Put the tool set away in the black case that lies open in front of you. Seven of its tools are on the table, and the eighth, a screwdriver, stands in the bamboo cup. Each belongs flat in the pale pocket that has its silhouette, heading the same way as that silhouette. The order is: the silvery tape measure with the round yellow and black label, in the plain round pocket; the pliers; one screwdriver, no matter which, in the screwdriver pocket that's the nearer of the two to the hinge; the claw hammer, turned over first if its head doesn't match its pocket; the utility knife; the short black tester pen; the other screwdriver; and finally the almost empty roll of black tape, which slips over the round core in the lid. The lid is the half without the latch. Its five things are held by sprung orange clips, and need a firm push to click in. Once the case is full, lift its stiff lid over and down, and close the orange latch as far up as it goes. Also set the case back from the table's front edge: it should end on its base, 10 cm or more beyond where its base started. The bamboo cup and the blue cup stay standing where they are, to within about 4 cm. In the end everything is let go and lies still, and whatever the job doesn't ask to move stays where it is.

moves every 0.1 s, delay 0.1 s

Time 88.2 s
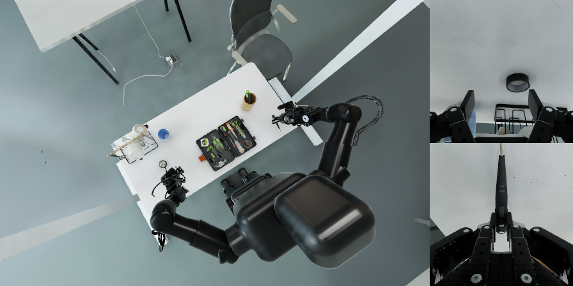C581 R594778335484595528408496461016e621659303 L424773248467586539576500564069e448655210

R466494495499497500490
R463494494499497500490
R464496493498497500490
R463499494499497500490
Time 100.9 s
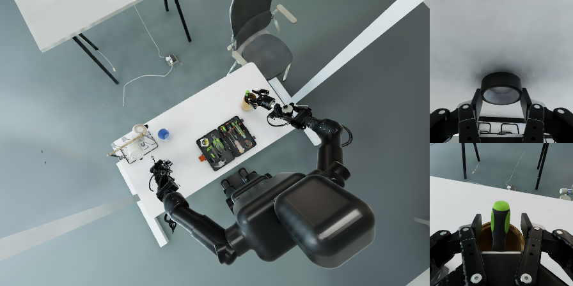C581 R549755370435546561568500573055e628692294 L402791260466585540577500564051e452683212

R494503504
R494503504
R494503503
R496502501500500500460
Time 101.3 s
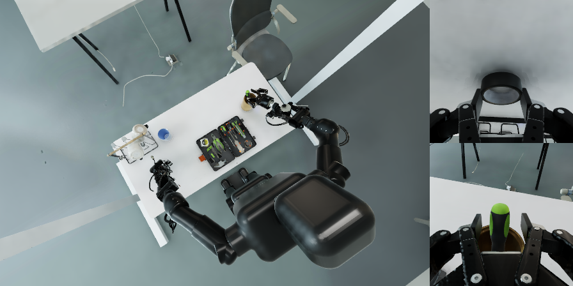C581 R547756372435546561568500573055e626693294 L402791260466585540577500564051e452683212

R498501500500500500460
R499500501500500500467
R500500501500500500483
R500500500500500500483
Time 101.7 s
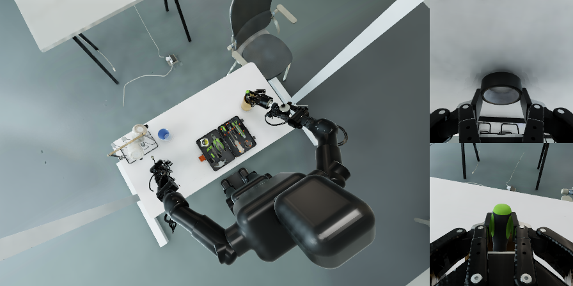C581 R546756372435546561568500573028e625693294 L402791260466585540577500564051e452682212

R500500500500500500483
R500490500 L500492500
R500480500 L500484500
R499467503 L499476501
R500460503 L501474501500501501490
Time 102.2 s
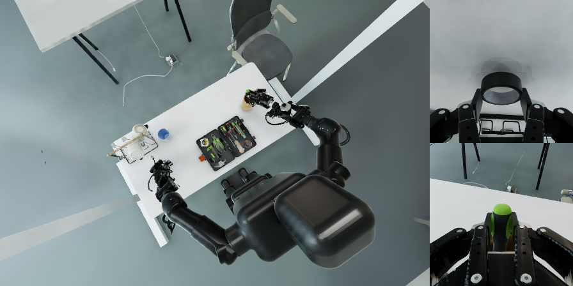C581 R546750371435546560568501573028e628689295 L404786260467586540577500564051e451677213

R499458503 L505477502499504501490
R500460504 L507481503499505501490
R500464503 L509485503499504500490
R499464503501499499490 L513488502498505500490
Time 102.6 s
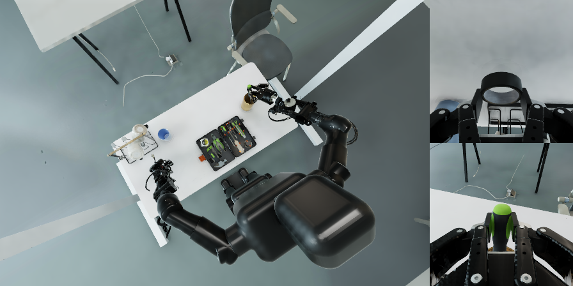C581 R546735372435546560568501573028e633682296 L408779261470586540581501559051e449668213

R499463502 L517490503497508500490
R499464502502500500490 L517492504498508499490
R499472497504498496490 L523492505498510499490
R498478492505495493490 L530493504497513499490
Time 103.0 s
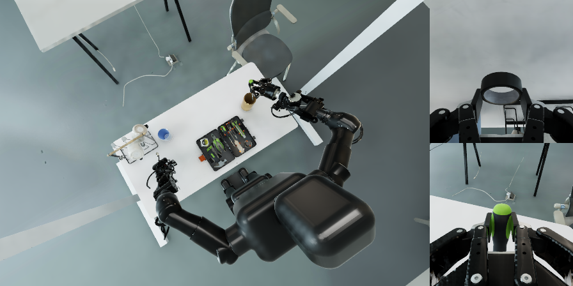C581 R545723372436548560567497574028e635676296 L416777261476588540588502548051e450662215

R498489487506493490490 L534493507497514499490
R500501483507492487490 L534493508497514499490
R499507481507490486490 L535494507497514499490
R499507481507490486490 L536495507498515499490
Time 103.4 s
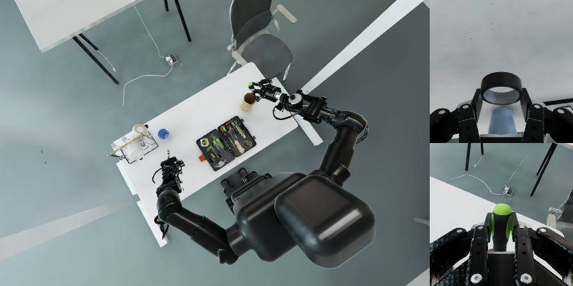C581 R544722365438554557555478581028e637671296 L430775263485591539596503529051e452657218

R499504489504494492490 L522496505499509500490
R498504489504494493490 L522498504499508500490
R499507485506491489490 L529498504499512499490
R499504487504493492490 L523499504499509499490
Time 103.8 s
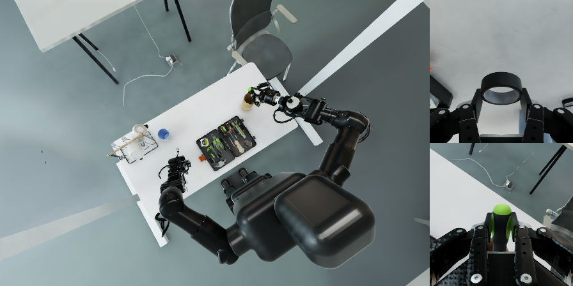C581 R544726359440559554541465584028e637669296 L442774265493592539599502513051e455655221

R499503488504493492490 L522499504500509500490
R499507484505491489490 L530500504500512500490
R498505488504493493490 L524500503499509499490
R498504488504492493490 L523499504499509499490
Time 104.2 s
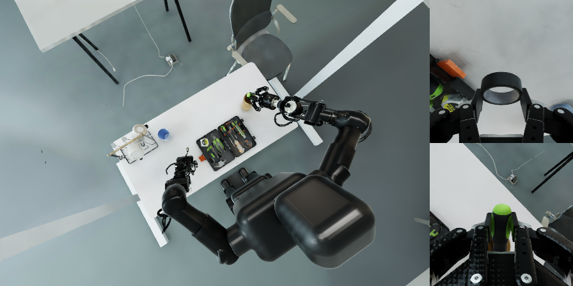C581 R544728354442563551528456585027e637668297 L452774266499592539600501500051e457654224

R500507484505490489490 L530499506500512499490e505499505
R499504488503493493490 L525500504501509499490e503500503
R498504488503492493490 L523500503501508499490
R499508484505489490490 L530500504500512499490
